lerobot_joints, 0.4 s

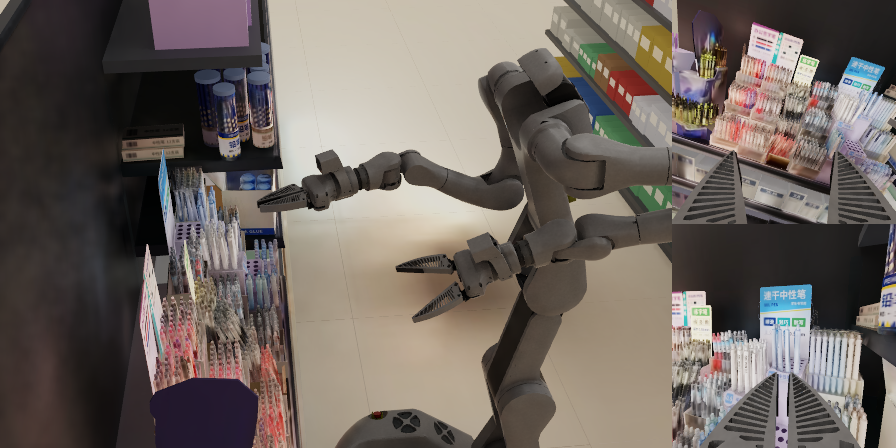R joints -87 3 -9 -135 -8 -32 14, 607 -83 322, 96 29 -6, 29 -96 0, 12. L joints 166 17 -16 -168 -36 -3 14, 316 263 302, 95 1 -32, 11 -95 28, 119. Camera 621 1561 1385, -10 -82 -56, -99 12 0
{"right_j1.pos": -86.6, "right_j2.pos": 3.3, "right_j3.pos": -8.8, "right_j4.pos": -135.1, "right_j5.pos": -7.6, "right_j6.pos": -32.2, "right_j7.pos": 13.7, "right_grip.pos": 10, "left_j1.pos": 166.2, "left_j2.pos": 17.0, "left_j3.pos": -15.8, "left_j4.pos": -168.3, "left_j5.pos": -36.2, "left_j6.pos": -3.4, "left_j7.pos": 14.2, "left_grip.pos": 99}

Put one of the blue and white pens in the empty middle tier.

{"right_j1.pos": -70.9, "right_j2.pos": 4.8, "right_j3.pos": -6.9, "right_j4.pos": -128.9, "right_j5.pos": -7.3, "right_j6.pos": -41.3, "right_j7.pos": 15.2, "right_grip.pos": 11, "left_j1.pos": 166.2, "left_j2.pos": 17.0, "left_j3.pos": -15.8, "left_j4.pos": -168.3, "left_j5.pos": -36.2, "left_j6.pos": -3.4, "left_j7.pos": 14.2, "left_grip.pos": 99}
